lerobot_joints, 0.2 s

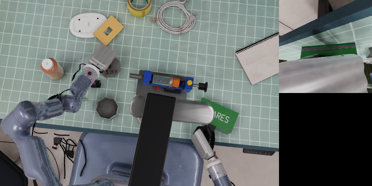R joints 8 -97 -10 -75 -101 80 -100, 283 -252 36, 70 -37 -61, 47 88 1, 0, tips -11 85 138, -27 100 135, -27 76 81, -46 82 80, -63 89 75. L joints -56 -92 -8 -69 42 35 40, 483 175 27, -9 -25 -97, 93 -36 1, 33, tips 13 67 143, 28 117 141, 26 80 79, 43 82 74, 61 89 69. Camera 141 7 1386, 18 2 -98, 13 -99 0
{"right_j1.pos": 8.3, "right_j2.pos": -96.8, "right_j3.pos": -10.3, "right_j4.pos": -75.3, "right_j5.pos": -100.6, "right_j6.pos": 79.6, "right_j7.pos": -100.5, "right_grip.pos": 0, "right_thumb_x.pos": -11.1, "right_thumb_y.pos": 84.7, "right_thumb_z.pos": 138.3, "right_index_x.pos": -26.6, "right_index_y.pos": 99.8, "right_index_z.pos": 135.2, "right_middle_x.pos": -27.2, "right_middle_y.pos": 76.3, "right_middle_z.pos": 81.2, "right_ring_x.pos": -45.8, "right_ring_y.pos": 82.5, "right_ring_z.pos": 79.5, "right_little_x.pos": -63.5, "right_little_y.pos": 88.9, "right_little_z.pos": 74.8, "left_j1.pos": -55.8, "left_j2.pos": -92.2, "left_j3.pos": -8.4, "left_j4.pos": -69.4, "left_j5.pos": 42.4, "left_j6.pos": 34.6, "left_j7.pos": 40.5, "left_grip.pos": 33, "left_thumb_x.pos": 13.1, "left_thumb_y.pos": 66.9, "left_thumb_z.pos": 143.2, "left_index_x.pos": 28.2, "left_index_y.pos": 116.5, "left_index_z.pos": 141.1, "left_middle_x.pos": 26.0, "left_middle_y.pos": 79.6, "left_middle_z.pos": 78.9, "left_ring_x.pos": 43.3, "left_ring_y.pos": 81.6, "left_ring_z.pos": 74.3, "left_little_x.pos": 61.2, "left_little_y.pos": 89.2, "left_little_z.pos": 69.3}

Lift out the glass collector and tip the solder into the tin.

{"right_j1.pos": 8.2, "right_j2.pos": -96.4, "right_j3.pos": -10.5, "right_j4.pos": -75.1, "right_j5.pos": -100.8, "right_j6.pos": 79.8, "right_j7.pos": -100.2, "right_grip.pos": 0, "right_thumb_x.pos": -11.1, "right_thumb_y.pos": 84.7, "right_thumb_z.pos": 138.3, "right_index_x.pos": -26.6, "right_index_y.pos": 99.5, "right_index_z.pos": 135.0, "right_middle_x.pos": -27.2, "right_middle_y.pos": 76.3, "right_middle_z.pos": 81.2, "right_ring_x.pos": -45.8, "right_ring_y.pos": 82.5, "right_ring_z.pos": 79.5, "right_little_x.pos": -63.5, "right_little_y.pos": 88.9, "right_little_z.pos": 74.8, "left_j1.pos": -55.8, "left_j2.pos": -92.2, "left_j3.pos": -8.4, "left_j4.pos": -69.4, "left_j5.pos": 42.4, "left_j6.pos": 34.6, "left_j7.pos": 40.5, "left_grip.pos": 39, "left_thumb_x.pos": 13.1, "left_thumb_y.pos": 66.9, "left_thumb_z.pos": 143.2, "left_index_x.pos": 28.2, "left_index_y.pos": 115.6, "left_index_z.pos": 140.8, "left_middle_x.pos": 26.0, "left_middle_y.pos": 79.6, "left_middle_z.pos": 78.9, "left_ring_x.pos": 43.3, "left_ring_y.pos": 81.6, "left_ring_z.pos": 74.3, "left_little_x.pos": 61.2, "left_little_y.pos": 89.2, "left_little_z.pos": 69.3}
